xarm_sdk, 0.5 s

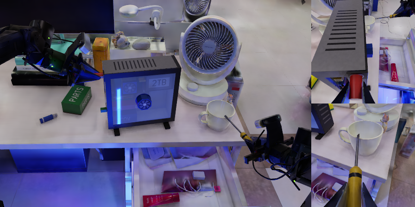R 366 -303 87, 78 46 -42, 51 -86 0, 18. L 426 168 227, 27 -84 -47, -95 -30 -1, 15. Camera -246 -40 699, 77 4 -64, 9 -99 5
right.set_servo_cartesian([365.5, -303.0, 87.2, 179.6, -65.4, 31.2])
right.set_gripper_position(171)
left.set_servo_cartesian([426.2, 168.2, 227.5, -178.6, -62.1, -73.6])
left.set_gripper_position(147)

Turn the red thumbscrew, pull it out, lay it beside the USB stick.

right.set_servo_cartesian([365.4, -303.0, 87.2, 179.7, -65.3, 31.1])
right.set_gripper_position(0)
left.set_servo_cartesian([423.6, 174.4, 229.5, -180.6, -62.7, -71.9])
left.set_gripper_position(0)
